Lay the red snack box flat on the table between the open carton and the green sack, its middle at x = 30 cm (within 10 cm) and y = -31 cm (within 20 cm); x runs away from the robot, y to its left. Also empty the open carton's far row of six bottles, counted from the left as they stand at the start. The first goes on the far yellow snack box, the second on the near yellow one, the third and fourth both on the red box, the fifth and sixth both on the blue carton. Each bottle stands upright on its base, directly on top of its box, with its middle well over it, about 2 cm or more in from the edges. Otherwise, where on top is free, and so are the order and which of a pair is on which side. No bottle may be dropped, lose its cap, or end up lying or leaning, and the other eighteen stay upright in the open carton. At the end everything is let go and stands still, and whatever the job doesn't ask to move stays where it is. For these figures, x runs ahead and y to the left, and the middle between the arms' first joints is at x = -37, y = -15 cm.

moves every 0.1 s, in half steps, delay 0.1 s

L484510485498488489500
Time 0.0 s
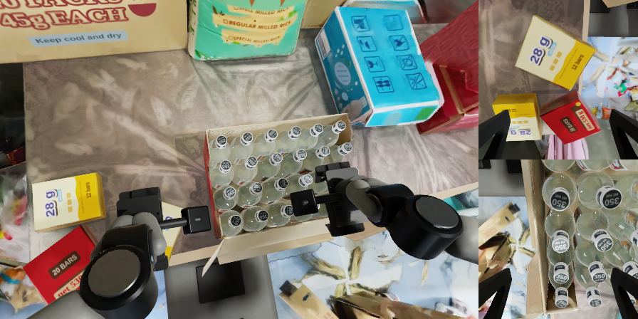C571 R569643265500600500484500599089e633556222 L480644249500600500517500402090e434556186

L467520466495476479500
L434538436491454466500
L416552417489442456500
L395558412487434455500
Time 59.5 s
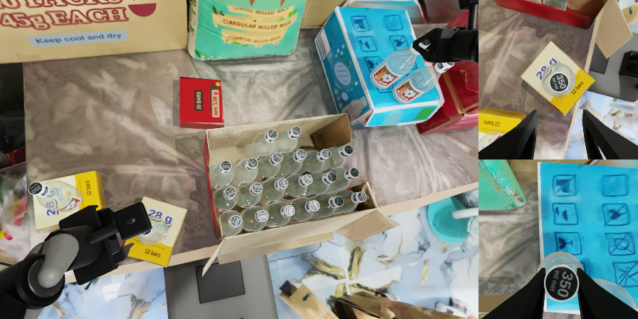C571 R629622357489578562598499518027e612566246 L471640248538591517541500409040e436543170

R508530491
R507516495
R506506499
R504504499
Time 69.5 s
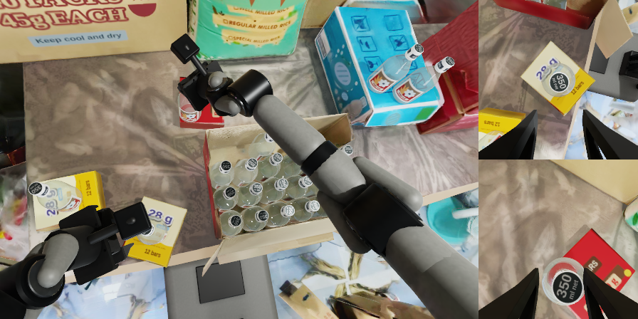C571 R493653337451575544567500574039e568589251 L471640248538591517541500409040e436543170

R556456479500494498500
R598486472500484498500
R628510464501478496500
R645528455499474496500
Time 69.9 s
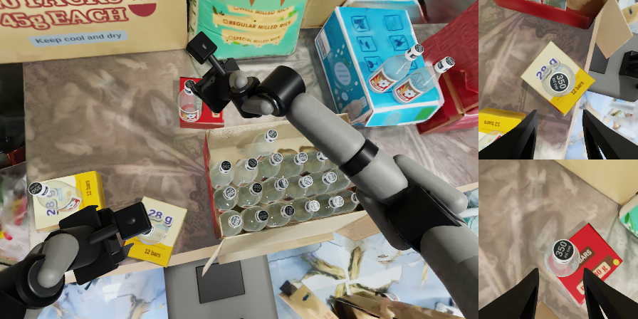C571 R507646330446575539557498582039e587589250 L471640248538591517541500409040e436543170

R644530451498472498500
R640526448496470499500
R640522450498472498500
R640522452500472498500
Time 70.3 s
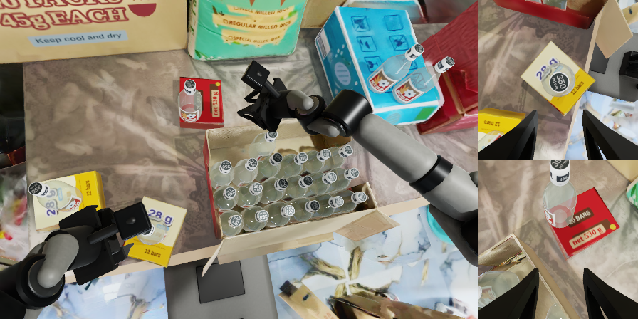C571 R534650320439575526539499592039e612583242 L471640248538591517541500409040e436543170

R637524446498472498500
R611528454496476497500
R583528463498480498500
R530534477498488500500
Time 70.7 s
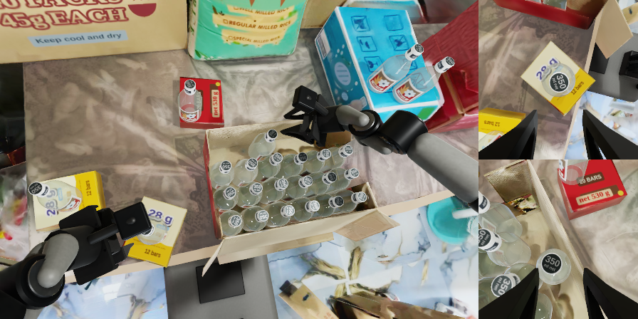C571 R555654312436575516521498598039e624578234 L471640248538591517541500409040e436543170

R500542488498494500500
R487528492
R487510492
R497502495
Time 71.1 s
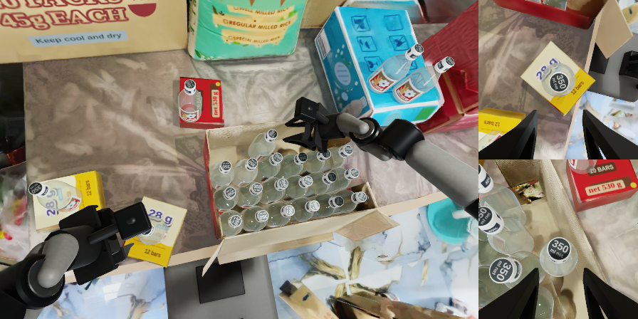C571 R555659311436576514519499598039e624580234 L471640248538591517541500409040e436543170

R496500497
hold
hold
hold
hold
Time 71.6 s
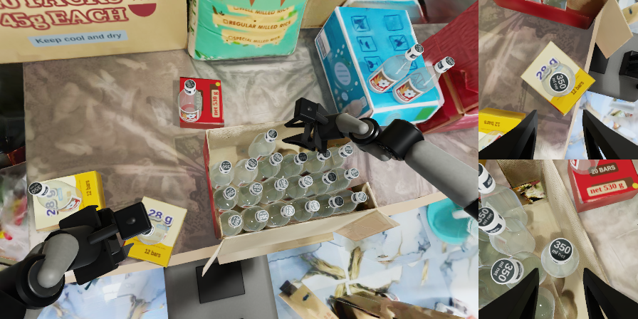C571 R555659310436576513519499598039e624580234 L471640248538591517541500409040e436543170

R483518503
R468536507
R459544505
R461542504
R477526506
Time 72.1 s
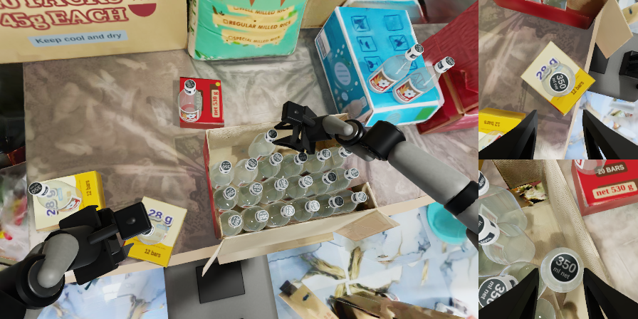C571 R549667311436576511517500599039e620585236 L471640248538591517541500409040e436543170

R489512506
R497504508
R501504506
R503502505500504498460
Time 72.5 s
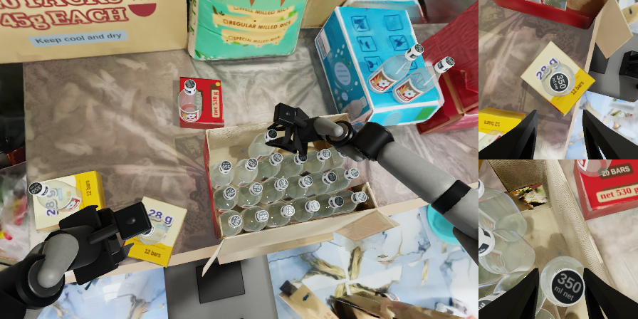C571 R546668311435575511517500599039e618588237 L471640248538591517541500409040e436543170

R503502505500504498460
R504502503500502500473
R502500502500502500473
R502502500500502500473
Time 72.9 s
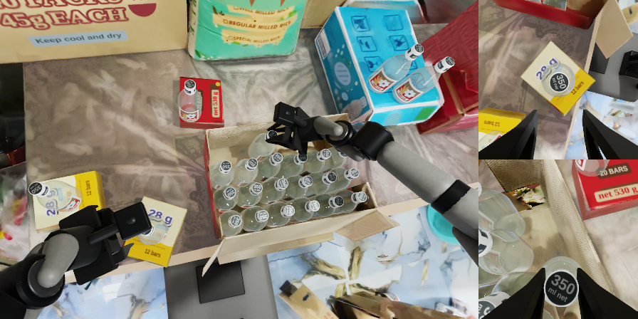C571 R547668312435576512518500598027e618587237 L471640248538591517541500409040e436543170

R502480502
R502456502
R502410502
R497366506
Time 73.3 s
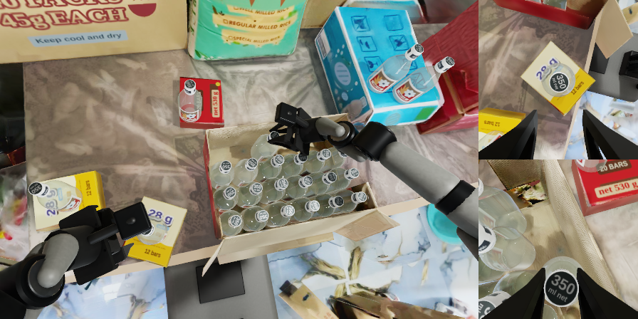C571 R549664310438577512520502598027e620583236 L471640248538591517541500409040e436543170

R490336511506496503490
R491336507504496503490
R492344509
R492348513504500503490
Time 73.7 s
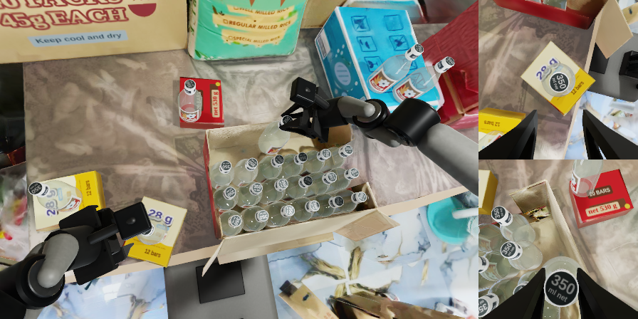C571 R548637311437577512520502598027e624570235 L471640248538591517541500409040e436543170

R470384532506514503490
R447416548506526503490
R415466573504540503490
R390488587503548505490
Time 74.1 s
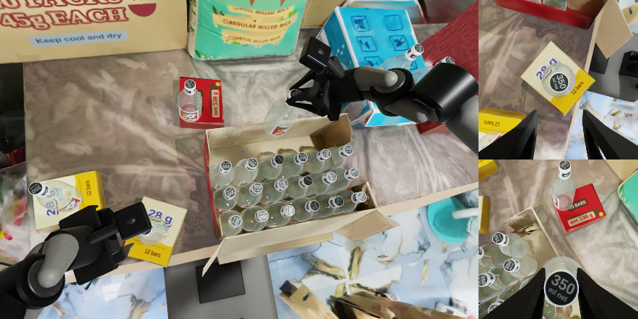C571 R545624318442578523536500593027e620566238 L471640248538591517541500409040e436543170

R382516590505544505490
R387540581503536507490
R393564570501528506490
R403572569503526505490
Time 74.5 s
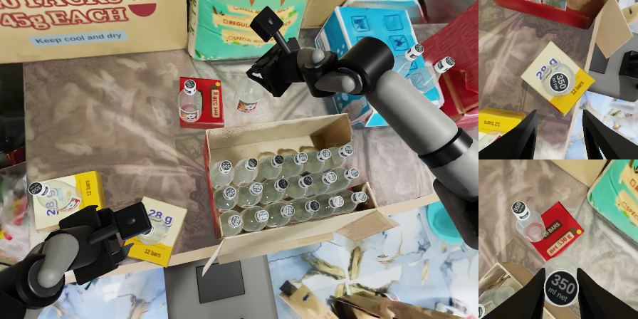C571 R525635338453578542566499575027e595579250 L471640248538591517541500409040e436543170

R413568561503520507490
R418562553505516507490
R434540530505506507490
R448524506503496507490
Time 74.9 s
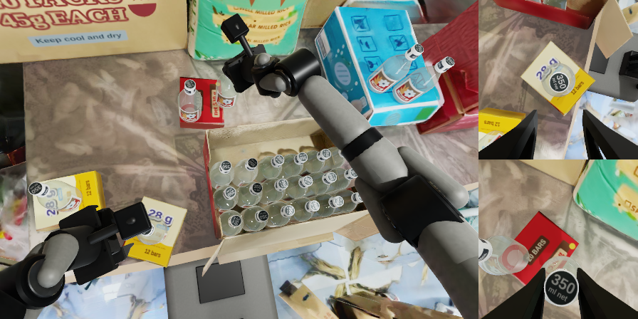C571 R517653348462578549577497564027e573585253 L471640248538591517541500409040e436543170

R465500502503494509490
R482484509503498505490
R486474510505498505490
R482472509505496505490
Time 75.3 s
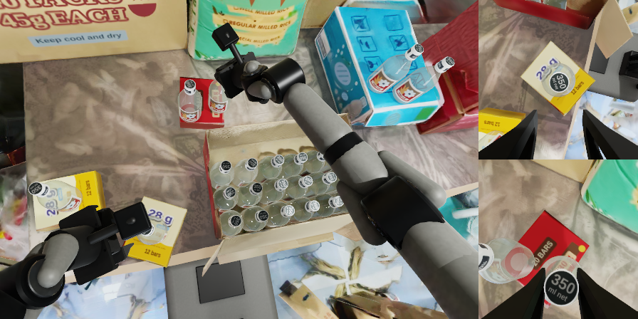C571 R515657347460578548576499565027e568585253 L471640248538591517541500409040e436543170

R480470511505496505490
R484472512505498505490
R485476508504496503490
R489482504
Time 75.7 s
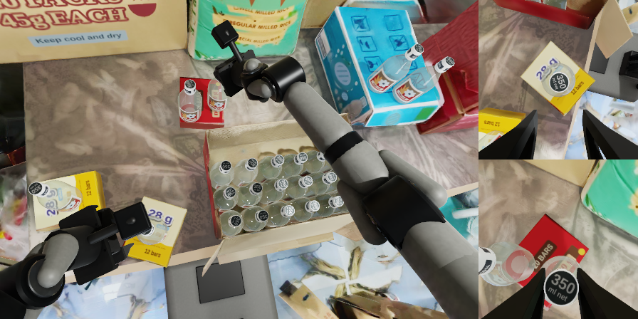C571 R513654348459577549576499565027e568585253 L471640248538591517541500409040e436543170

R493492503
hold
hold
hold
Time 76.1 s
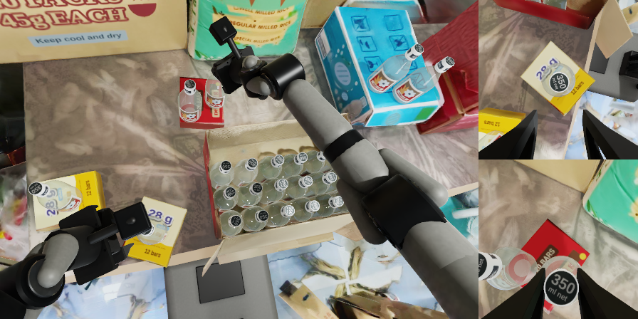C571 R512653349458576549575499566027e567584253 L471640248538591517541500409040e436543170

hold
hold
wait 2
R496510499
R490522496
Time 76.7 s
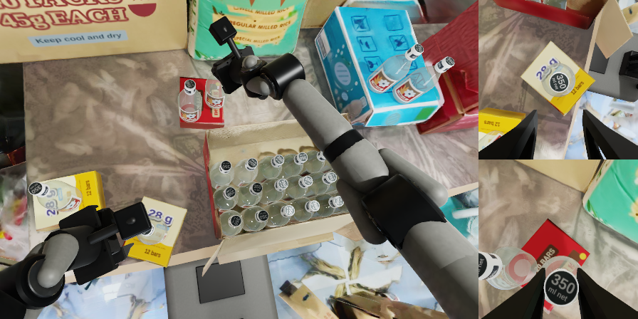C571 R512654349458576549575499566027e567584253 L471640248538591517541500409040e436543170

R489526494
R487526490
R493518493
R499512496
